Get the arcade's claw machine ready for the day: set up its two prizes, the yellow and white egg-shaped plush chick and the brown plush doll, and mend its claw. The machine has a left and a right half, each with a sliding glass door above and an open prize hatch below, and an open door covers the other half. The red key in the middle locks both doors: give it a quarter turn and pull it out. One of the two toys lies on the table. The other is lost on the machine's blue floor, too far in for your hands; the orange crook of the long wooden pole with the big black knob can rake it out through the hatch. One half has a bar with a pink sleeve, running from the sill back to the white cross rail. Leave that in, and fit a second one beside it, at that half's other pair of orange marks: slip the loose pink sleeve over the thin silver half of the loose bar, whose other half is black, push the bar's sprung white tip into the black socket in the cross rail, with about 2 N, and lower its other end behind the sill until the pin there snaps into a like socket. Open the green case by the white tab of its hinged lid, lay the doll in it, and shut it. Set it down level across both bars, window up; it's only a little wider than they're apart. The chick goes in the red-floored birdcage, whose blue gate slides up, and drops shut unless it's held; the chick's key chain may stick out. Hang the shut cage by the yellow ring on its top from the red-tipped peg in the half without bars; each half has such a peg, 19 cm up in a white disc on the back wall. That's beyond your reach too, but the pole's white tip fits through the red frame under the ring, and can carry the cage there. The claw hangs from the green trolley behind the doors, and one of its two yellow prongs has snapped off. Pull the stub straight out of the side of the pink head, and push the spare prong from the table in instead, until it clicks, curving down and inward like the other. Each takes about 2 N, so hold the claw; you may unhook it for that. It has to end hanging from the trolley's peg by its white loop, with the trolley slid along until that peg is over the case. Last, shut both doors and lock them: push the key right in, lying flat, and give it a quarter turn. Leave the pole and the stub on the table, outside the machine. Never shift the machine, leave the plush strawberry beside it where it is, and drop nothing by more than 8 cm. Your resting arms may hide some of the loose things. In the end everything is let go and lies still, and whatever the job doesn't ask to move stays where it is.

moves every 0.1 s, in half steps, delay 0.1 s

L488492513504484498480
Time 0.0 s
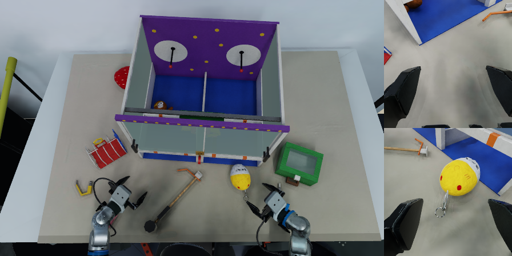C566 R548745299437547562565490575082e569723222 L445750304551545573577516438082e426731226

L474484526507468497480
L465474534509458494489
L463470538511456495500
L462472536509456494500
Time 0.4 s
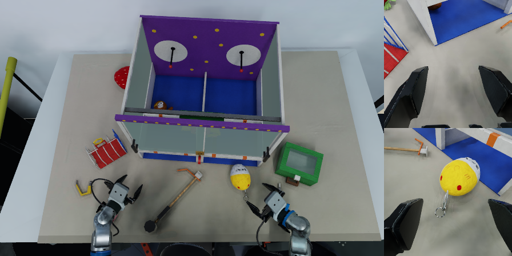C566 R548745299437547562565490575082e569723222 L441748308537541583587516453063e428733226

L463474535508456496500
L461474534508456496500
L461474534508456496500
L461474534510456497500
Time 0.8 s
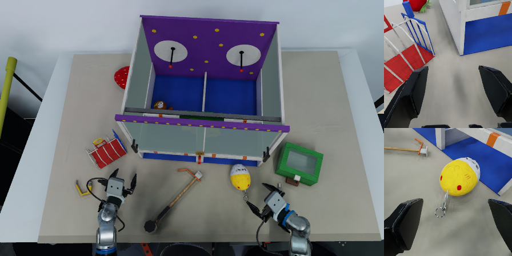C566 R548745299437547562565490575082e569723222 L435744315515535592597514479063e432736230

L462476532508456496500
L462478532508456496500
L462478532507456497500
L462478532508454499500
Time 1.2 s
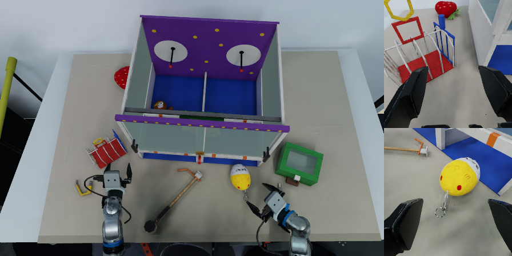C566 R548745299437547562565490575082e569723222 L429740321490530595599511507063e437740237

L463482530507456497500
L477492518503472500500
L478492516502474501500
L482490519503474500500
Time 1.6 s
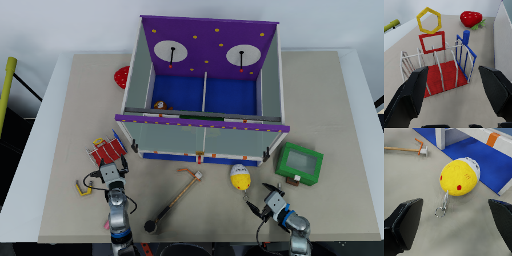C566 R548745299437547562565490575082e569723222 L423736326469526591595508530063e443741246

L484486523504474498500
L489492515502484501500
L493494513502488501500
L495490514502488501500
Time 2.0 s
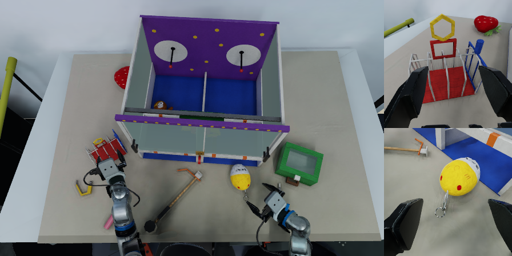C566 R548745299437547562565490575082e569723222 L420735329457526587590506543063e446741251

L496486516504488501500
L497486515504488501500
L497488515504488501500
L497486515504488501500
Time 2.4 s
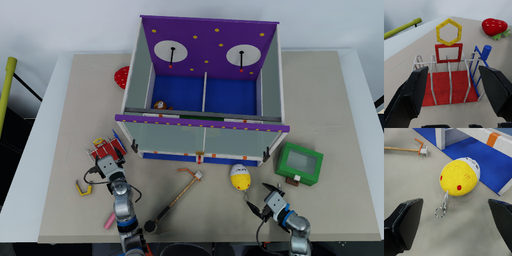C566 R548745299437547562565490575082e569723222 L418734330450525583586505550063e448740254

L499488512503492502500
L503490510
L507490507
L510490507
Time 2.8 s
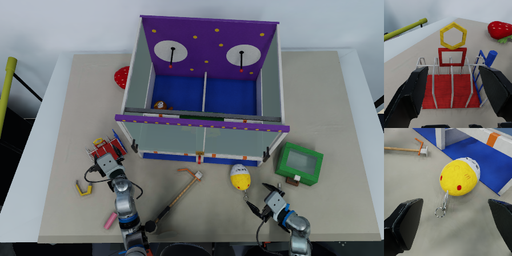C566 R548745299437547562565490575082e569723222 L416734331446525580583505555063e449740256

L510488507
L510488507
L508490506
L505494504
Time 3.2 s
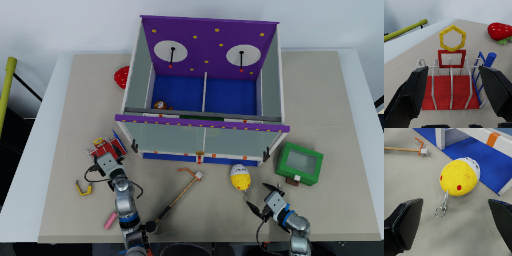C566 R548745299437547562565490575082e569723222 L417733332445524580583504555063e449740256

L503496502
hold
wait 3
L484504516
L468508534501502498500
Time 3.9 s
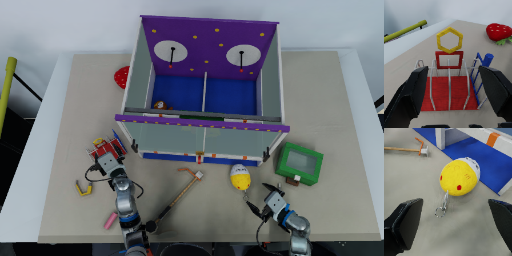C566 R548745299437547562565490575082e569723222 L417733332446523581583505555063e449739257

L464518543
L462524539
L476518522498498499492
L485514507498498499492
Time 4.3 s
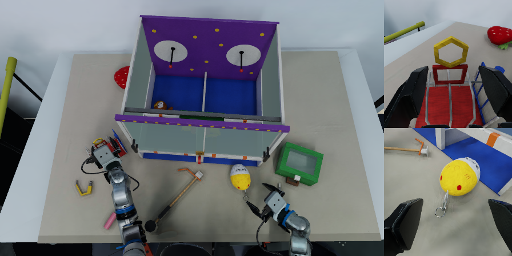C566 R548745299437547562565490575082e569723222 L412734339447523582584504554062e447736261

L493506500498500499484
L496504499498500499484
L496506499498500499484
L494504498498498499484
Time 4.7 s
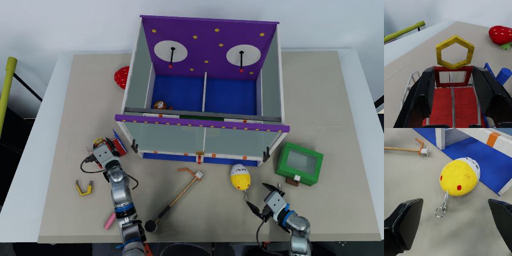C566 R548745299437547562565490575082e569723222 L412735340447523582584504554042e446736262

L496504499498500499484
L498504499498500499492
L500504500498500499492
L498502499500498500492
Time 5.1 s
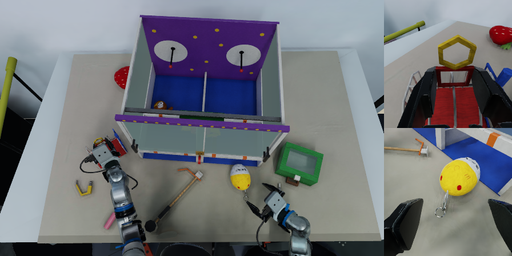C566 R548745299437547562565490575082e569723222 L411735340447523582584504554039e446736262

hold
hold
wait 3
L505484486498504499490
L510468473498508499490
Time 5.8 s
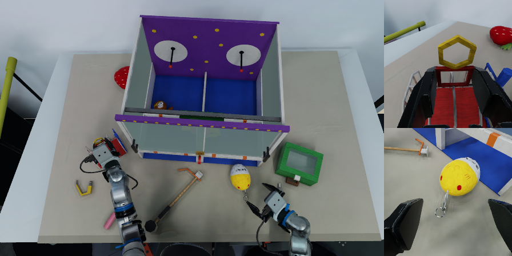C566 R548745299437547562565490575082e569723222 L411735340447523581584504554039e446736261

L522468449500520500490
L533470437505528504490
L531474446508528503490
L537472448509530501490
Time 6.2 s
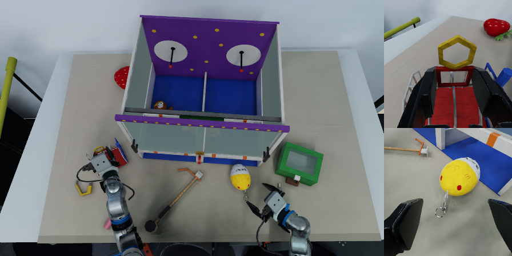C566 R548745299437547562565490575082e569723222 L414734330455526585589505545039e444739253

L542476444507534500490
L535478451506528502490
L548478458506532502490
L559482459506536502490
